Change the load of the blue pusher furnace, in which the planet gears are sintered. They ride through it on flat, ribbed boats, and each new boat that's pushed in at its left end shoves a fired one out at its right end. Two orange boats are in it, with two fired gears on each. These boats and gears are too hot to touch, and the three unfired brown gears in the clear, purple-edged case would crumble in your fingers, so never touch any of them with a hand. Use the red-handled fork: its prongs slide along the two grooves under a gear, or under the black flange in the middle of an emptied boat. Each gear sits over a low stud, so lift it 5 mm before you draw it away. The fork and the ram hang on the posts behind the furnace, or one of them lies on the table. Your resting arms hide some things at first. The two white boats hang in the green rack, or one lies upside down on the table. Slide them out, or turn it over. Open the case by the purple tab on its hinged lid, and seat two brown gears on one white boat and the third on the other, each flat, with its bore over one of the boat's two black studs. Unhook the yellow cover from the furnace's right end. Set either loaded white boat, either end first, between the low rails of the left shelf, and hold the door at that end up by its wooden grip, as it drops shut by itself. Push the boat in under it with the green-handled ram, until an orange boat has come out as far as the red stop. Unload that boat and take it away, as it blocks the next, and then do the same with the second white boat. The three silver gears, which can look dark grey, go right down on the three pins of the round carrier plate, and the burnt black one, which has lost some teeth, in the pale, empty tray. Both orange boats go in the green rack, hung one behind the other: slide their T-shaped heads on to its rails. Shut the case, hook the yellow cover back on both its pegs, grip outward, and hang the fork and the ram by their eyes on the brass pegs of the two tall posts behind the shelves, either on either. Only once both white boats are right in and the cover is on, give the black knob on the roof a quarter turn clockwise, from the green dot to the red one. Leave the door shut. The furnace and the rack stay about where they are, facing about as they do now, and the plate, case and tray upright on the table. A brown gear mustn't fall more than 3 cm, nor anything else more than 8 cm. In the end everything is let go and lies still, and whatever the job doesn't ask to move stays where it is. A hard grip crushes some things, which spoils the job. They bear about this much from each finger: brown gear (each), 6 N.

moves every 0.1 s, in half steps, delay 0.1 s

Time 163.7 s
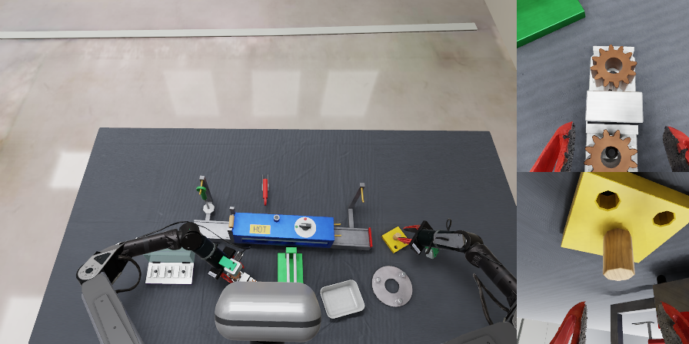C561 R622799349455582536437500422042 L477798313555577467447500415055

L518522494
L518522494
L520520492
L522518493
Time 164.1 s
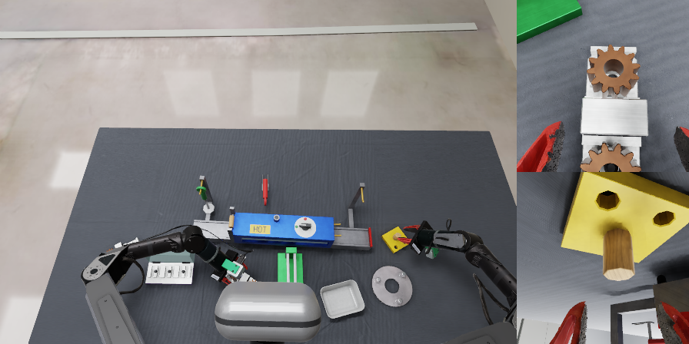C561 R622799349455582536437500422042 L480802311555576466447500415063

L520518492
L516512493
L511508496
L508504500
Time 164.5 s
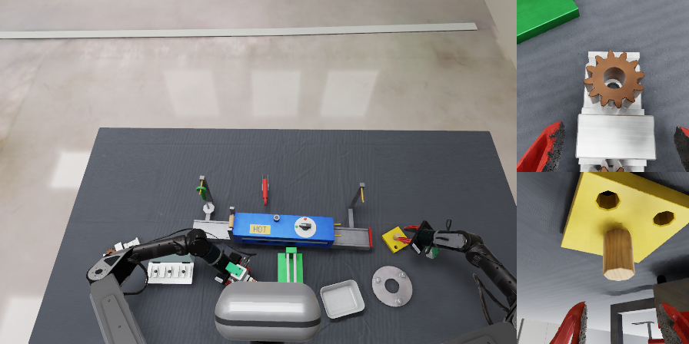C561 R622799349455582536437500422042 L482806310555576466447500415063

L508504500
L508502502
L508500502
L505498503500498498460
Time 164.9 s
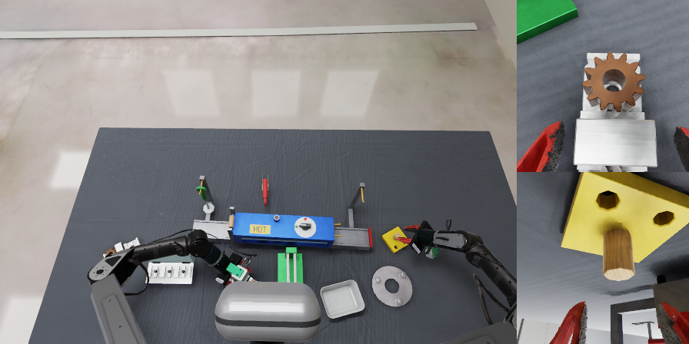C561 R622799349455582536437500422042 L483806309555576466447500415063

L505498503500500498460
L503500503500500498460
L502500500500500500460
L502500500500500500460
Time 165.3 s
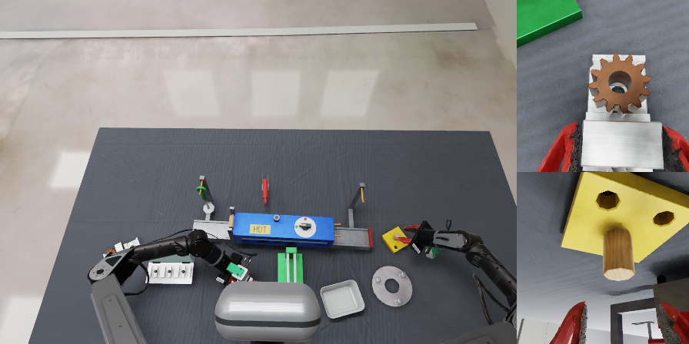C561 R622799349455582536437500422042 L483806310556576467448501415044

L502500500500500500460
L502488500
L500476500
L498470500
L499462504
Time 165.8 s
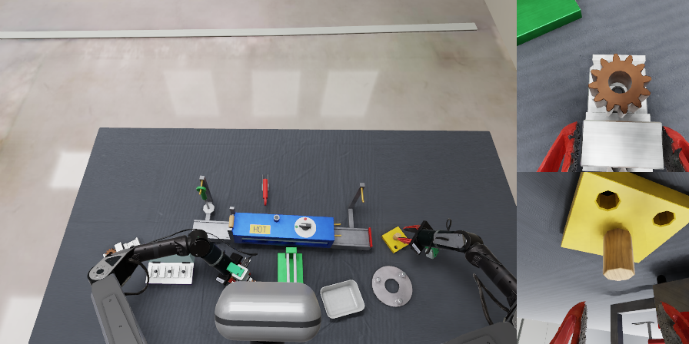C561 R622799349455582536437500422042 L483806309555576466448500415044

L501456506
L501460504
L501460504
L503458505
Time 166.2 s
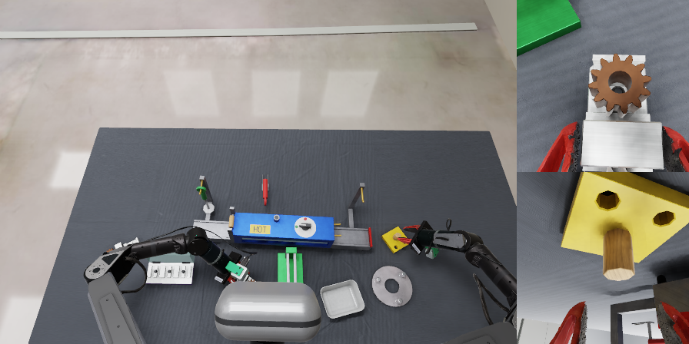C561 R622799349455582536437500422042 L482801309555576466448500415044

L503460505
L503472505
L501482504
L501486502
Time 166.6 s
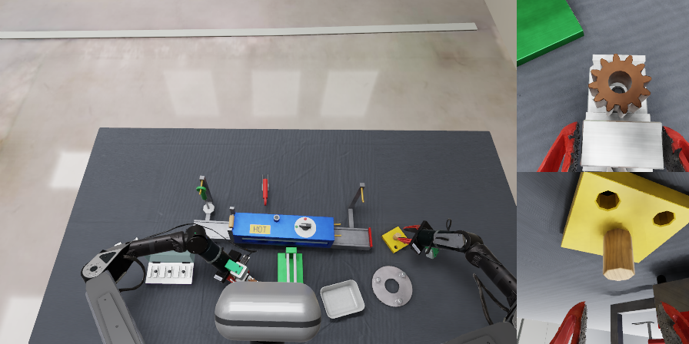C561 R622799349455582536437500422042 L482797310555576466448500415044

L503486503
L503486503
L503486503
L501488502
L502494500
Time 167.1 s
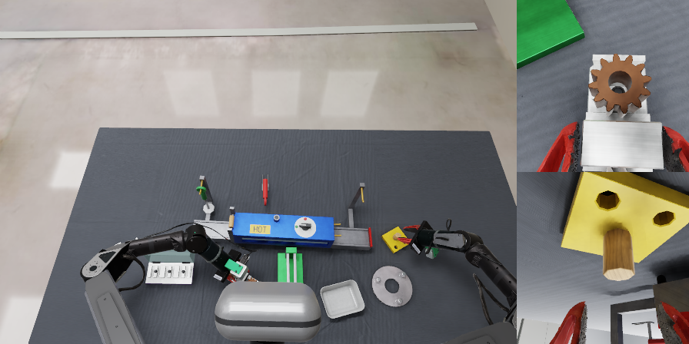C561 R622799349455582536437500422042 L482796310555576466447500415044

hold
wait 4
L484490515501490502490
L443466552501466506490
L390432594504438509490
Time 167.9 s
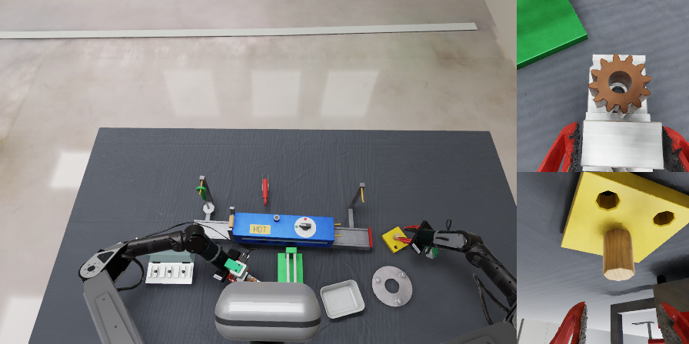C561 R622799349455582536437500422042 L481794311557576469453499412044

L348402617506416510490
L333384609509412504490
L351390585511424498490
L394422551509448498490
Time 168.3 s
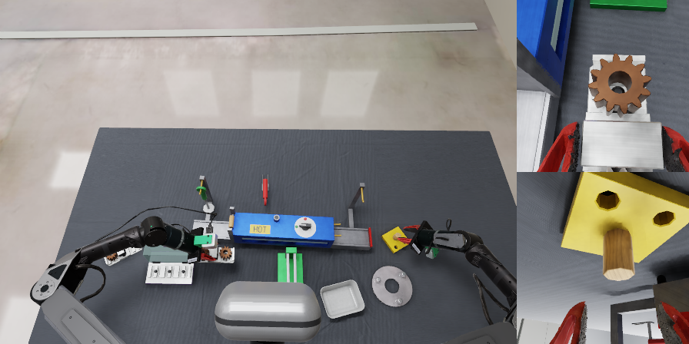C561 R622799349455582536437500422042 L453773331562578506511498401044

L448464523506478499490
L486488507504494499490
L499498504
L499500504
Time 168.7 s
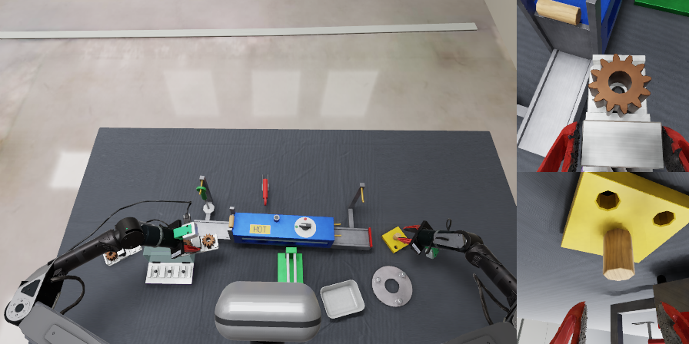C561 R622799349455582536437500422042 L447768334562578513521500402044

L497500505
L497500505
L497500505
L499500504
hold
L500506508500504502490
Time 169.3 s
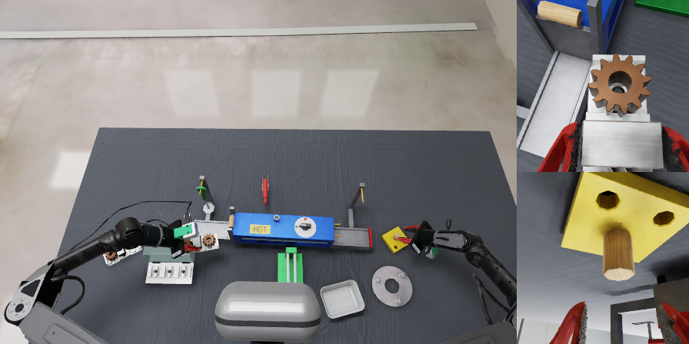C561 R622799349455582536437500422042 L447768334562577514521501402044

L502518527500508502490
L506536546499514504490
L517554559497520503490
L529564560493524503490
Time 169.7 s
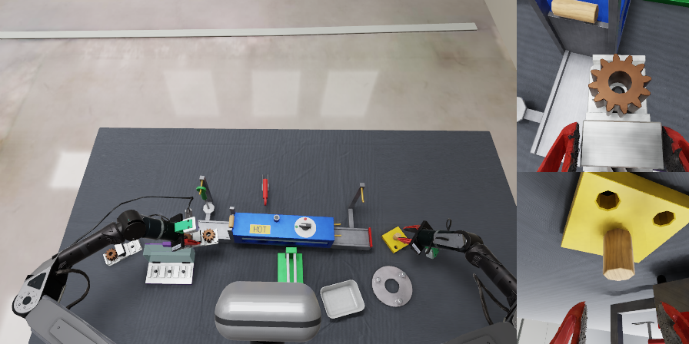C561 R622799349455582536437500422042 L446772341561578511514503401044

L540564557494526501490
L547560546494526499490
L546550533495520497490
L536532514495514497490
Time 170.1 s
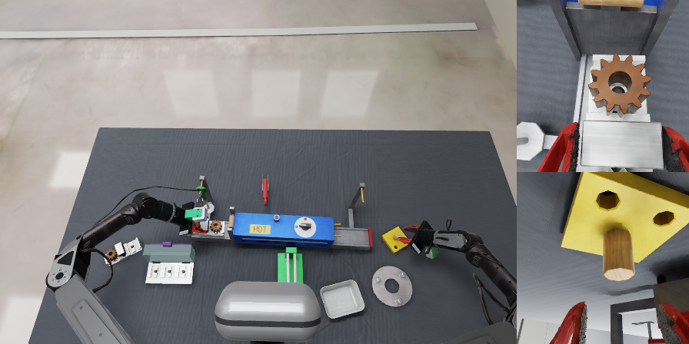C561 R622799349455582536437500422042 L451783353562578501498503400044

L521516499494506499490
L510506492
L502504492
L500502492
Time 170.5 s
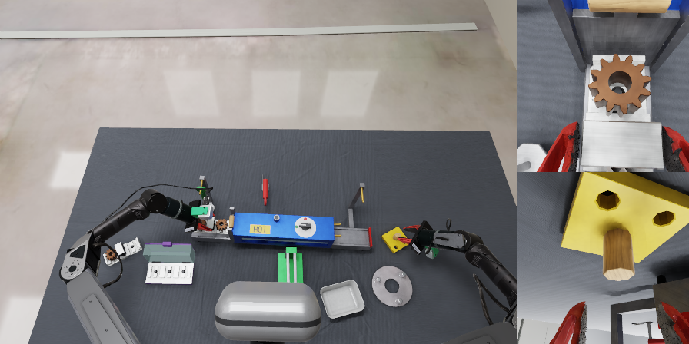C561 R622799349455582536437500422042 L454786355563578498494502400044

L500502492
L499502494
L501502494
L501502496
hold
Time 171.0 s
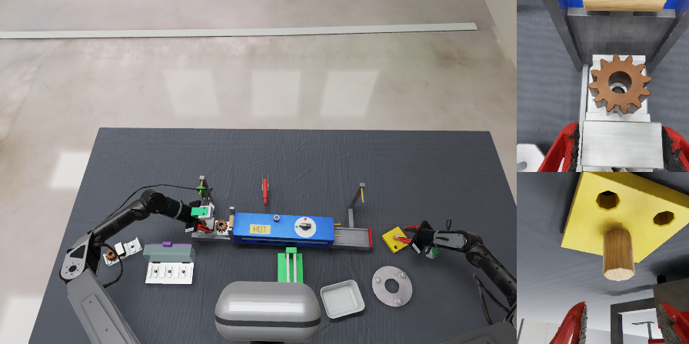C561 R622799349455582536437500422042 L454786354563578496494501400044

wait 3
L500508502
L501522506502502500490
L501526506
L503518503
L503506503
L503500505
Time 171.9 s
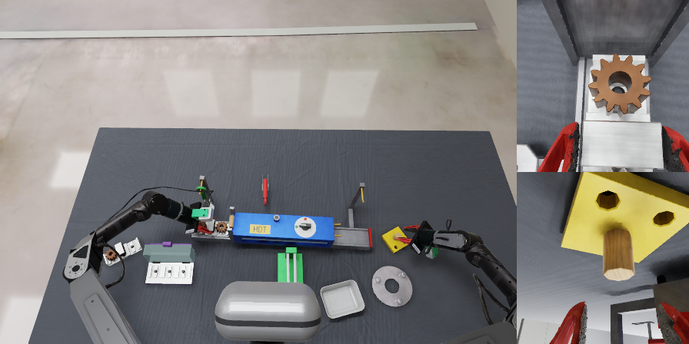C561 R622799349455582536437500422042 L454790354562578496493500400044

L503500505
L503498503
L503498503
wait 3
L500502502
L500506502
L500508500
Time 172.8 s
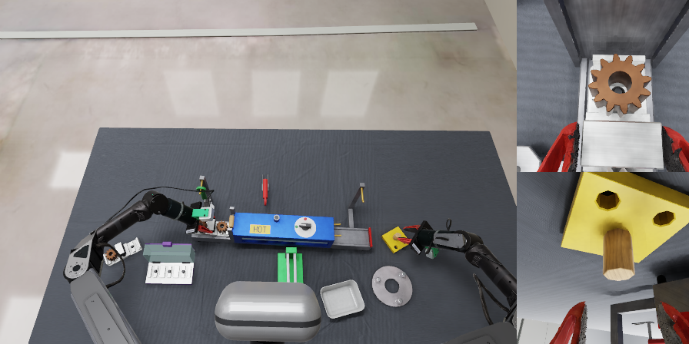C561 R622799349455582536437500422042 L454790355563578497493501400044

L499508498
L499510498
L498510500
L500510498
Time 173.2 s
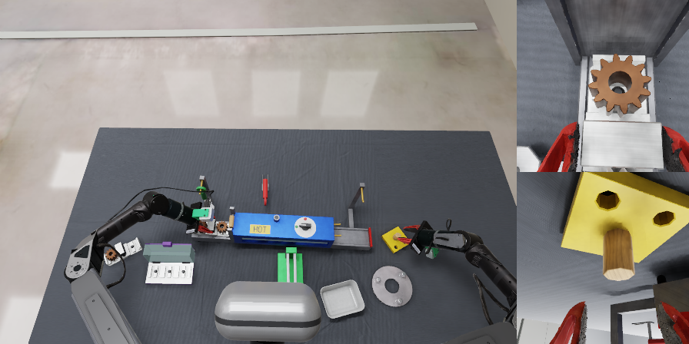C561 R622799349455582536437500422042 L454791355563578497493501400044

L500510498
L500508498
L499508498
L499506498502500500514
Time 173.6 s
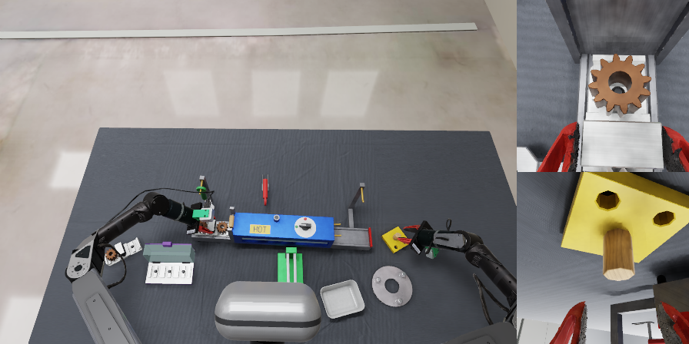C561 R622799349455582536437500422042 L454792355563578497493501400044

L499506498500500500514
L497506497500500500512
L495508495
L495510495
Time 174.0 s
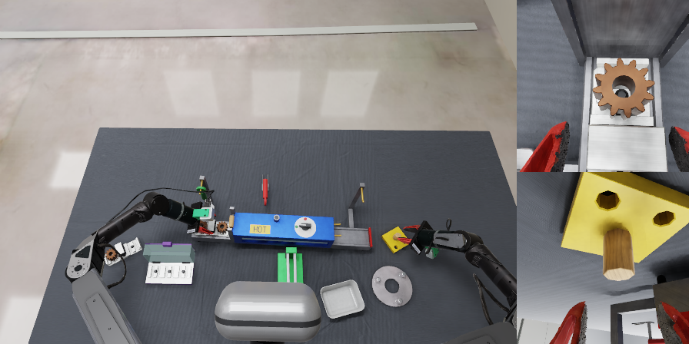C561 R622799349455582536437500422042 L455792356563577498493503400057

L496510493
L496508493
L493496494
L489484495
L486480497
L485472501
L485470501
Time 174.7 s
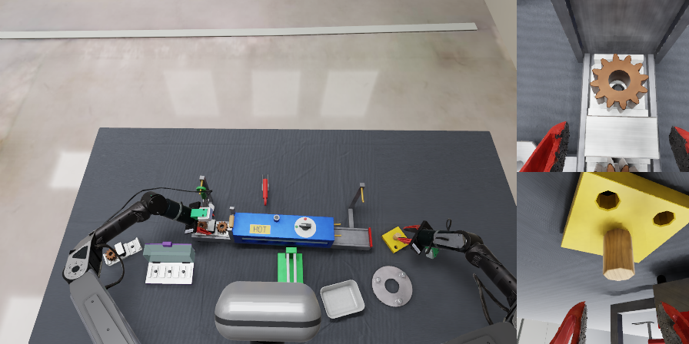C561 R622799349455582536437500422042 L453789355563578497493502400057

L487478501
L494488501
L496496499
hold
